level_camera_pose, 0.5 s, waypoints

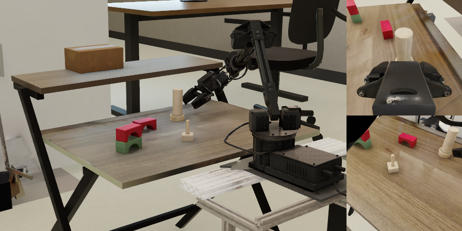R 53 378 1526, -78 51 -37, -43 0 90, 51. Camera 429, 0 27 96, 100 0 0
R513595631422551463457500590051

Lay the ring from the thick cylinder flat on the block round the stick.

R512598630422550462457502590052
